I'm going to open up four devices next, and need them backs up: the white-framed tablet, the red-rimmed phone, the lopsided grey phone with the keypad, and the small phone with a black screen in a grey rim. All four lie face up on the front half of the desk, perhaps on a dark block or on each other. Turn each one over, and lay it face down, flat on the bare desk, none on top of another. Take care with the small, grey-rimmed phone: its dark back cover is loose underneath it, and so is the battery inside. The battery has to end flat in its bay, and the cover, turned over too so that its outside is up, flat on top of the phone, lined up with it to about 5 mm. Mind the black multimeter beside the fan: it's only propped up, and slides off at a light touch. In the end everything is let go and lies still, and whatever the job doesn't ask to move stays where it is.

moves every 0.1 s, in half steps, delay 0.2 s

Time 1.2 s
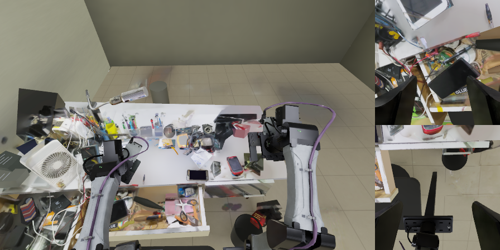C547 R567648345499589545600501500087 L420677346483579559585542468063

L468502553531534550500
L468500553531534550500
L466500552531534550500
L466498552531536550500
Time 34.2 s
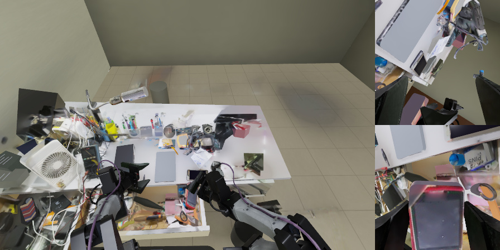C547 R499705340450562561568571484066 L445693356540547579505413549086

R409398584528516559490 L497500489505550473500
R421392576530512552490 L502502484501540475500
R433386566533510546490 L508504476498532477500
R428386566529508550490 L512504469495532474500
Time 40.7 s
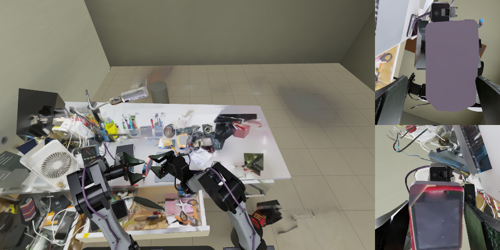C547 R447695371422517561493594466066 L441694360585523548507406533086

R496500496 L519474493506504497460
R496500498 L519476493504504499460
R496496498 L517478495504504499460
R496498498 L516476493504504499460
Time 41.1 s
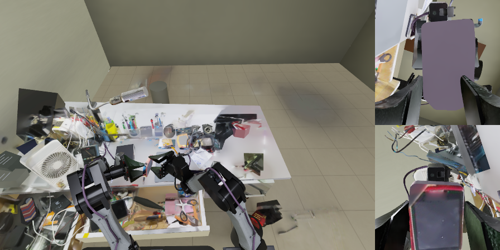C547 R447695371422517561494594466066 L441694360585522548506405532045

R494512494497496497490 L514472495503502494477
R492524489494494494490 L514468495503502492500
R492524489493494496490 L510476496502500493500
R492518491496494496490 L506490497497500491500
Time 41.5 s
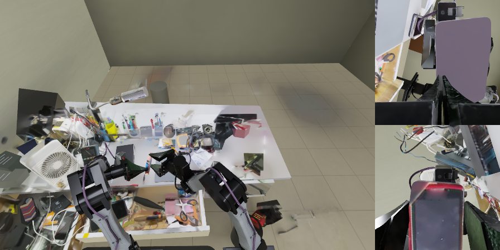C547 R447692373423514563491594468066 L442693360585524547510405530000

R493514493 L503500497496500493500
R496510496 L500504497
R496508498 L499508499
R497508500 L497508500
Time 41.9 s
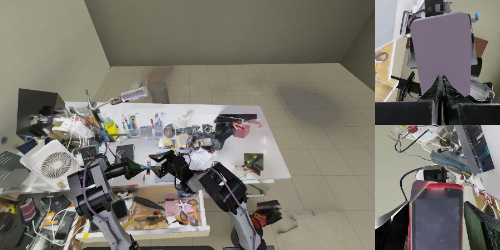C547 R447694371423517561493594466065 L443690359586521547507405529000

R497506500 L497508500
R499506501 L499510501
R499506501 L497510503
R500506503 L497510503
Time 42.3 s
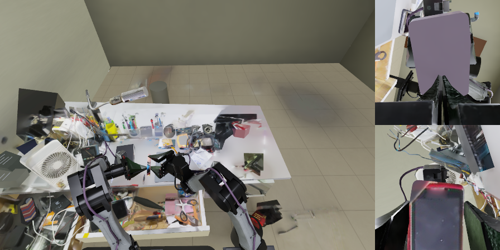C547 R446694371422517560493594466065 L444690359586520546506405530000

R500502503 L497510503
L497506503
R500494503 L497502503
R500494503
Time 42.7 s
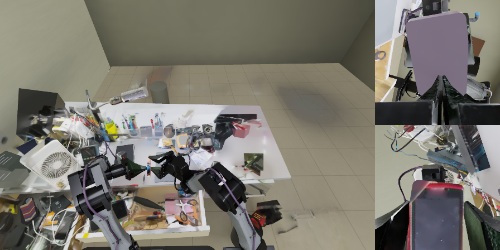C547 R446695371422518560495594465065 L444690359586520546505405531000

R500494503 L497502503
R500494503
R500494503
R500494503
R500494503
R500494503
R500494503
R500496503
R501496501
R501496501 L497502500500498503540
R501496501 L497502500500498503540
R501494501 L499502499500500503540
R501494501 L500502497500500503540
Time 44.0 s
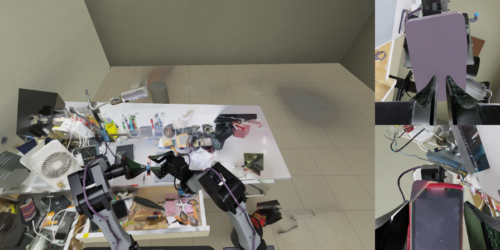C547 R446696371422518560495594465065 L443690359586520547505405530024

R501494501 L502502496499500501540
R503494503 L502502496499500501525
R504496504 L502502496499500501507
R507498507 L502502496
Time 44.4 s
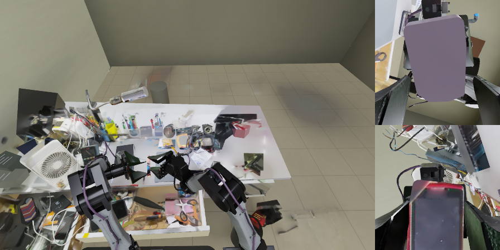C547 R446695370422518559495594466065 L443690360586520547505405530081

R507498507
R507500507
R504500504
R504500502 L487498501
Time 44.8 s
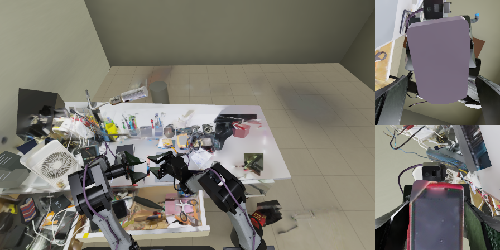C547 R445695370421517559495594466065 L443691359586520547505405530085

L474496505
L463496508
L457500508
L462504501494498497500
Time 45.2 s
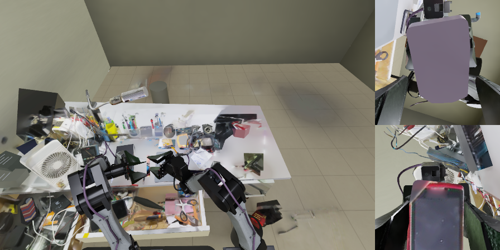C547 R445695370421517559494594466065 L442690360586520546507404529085

L476504495493500496500
L480500497494500497500
L480500500494500497500
L476502501494498497500
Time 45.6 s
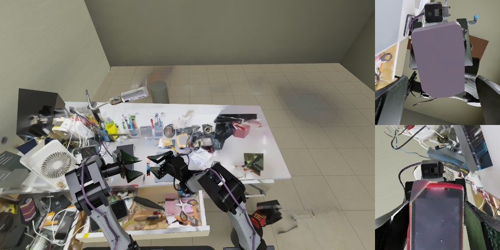C547 R445695370421517559494594466065 L437690361586521547508404528085

L473502501493498496500
L473504501493498496500
L477504500493500496500
L486502497493500496500
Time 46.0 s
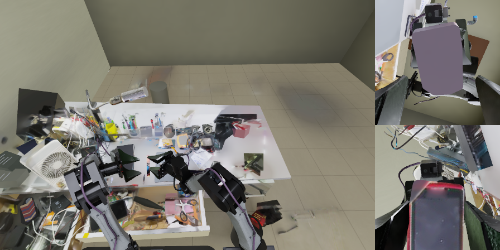C547 R445695370421517559494594466065 L435690361586521547509404527085

L492502497493500496500
L494502497492500494500
L493502498493498496500
L492502500493498496500
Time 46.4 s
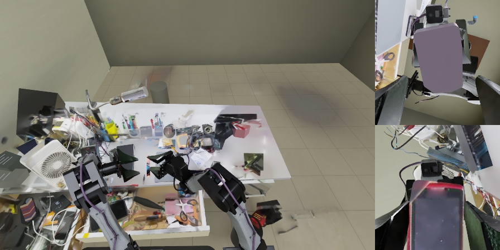C547 R445695370421517559494594466065 L433690361586521547509404527085

L493502498493498496500
L494502500496500496500
hold
hold
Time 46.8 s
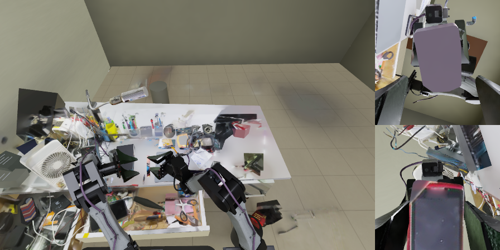C547 R445695370421517559495594465065 L433691361586521547507405529085

hold
hold
hold
hold
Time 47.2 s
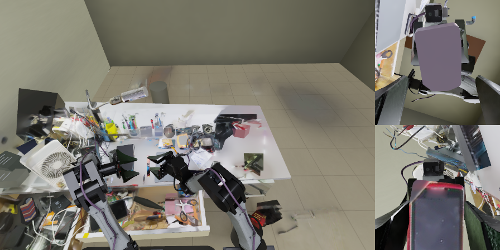C547 R445695370421517559495594465065 L433691361586520546506405530085

L503498497500494503500
L506496492500488506500
L509494489500484508500
L504484496505482514500
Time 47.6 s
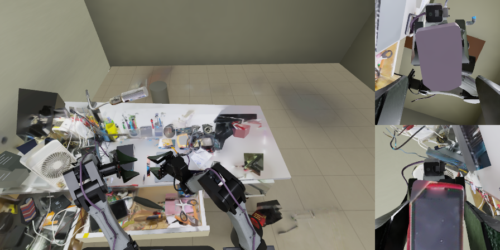C547 R445695370421517559495594465065 L433692361586521546505405532085

L498482504511480517500
L497488506508480517500
L498492504508478517500
L498492507507476519500
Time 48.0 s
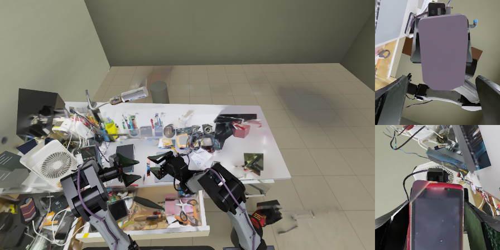C547 R445695370421517559495594465065 L436691357582524552505407536085

L500490508508474520500
L498486516509472521500
L497486520512476519500
L500486523511478517500
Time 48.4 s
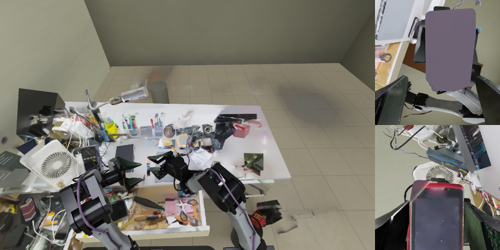C547 R445695370421517559495594465065 L438692354575530559506408539085

L501486527511480517500
L509486524511480517500
L507484521512486516500
L501482521515490513500
